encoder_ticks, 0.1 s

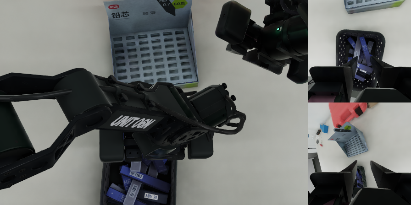R joints 8 105 51 -10 -21 32, 358 -174 200, 32 42 -85, -21 -84 -50, 33. L joints -61 138 78 -33 -11 -63, 219 -19 91, 17 11 -98, 5 -99 -10, 30. Camera -13 -13 838, 40 -2 -92, -2 -100 1
2137,3248,2625,1933,1809,2412,33,1350,3618,2938,1677,1919,1332,30

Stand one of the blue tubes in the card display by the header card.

2137,3248,2625,1933,1809,2412,33,1363,3678,3036,1590,1951,1248,29
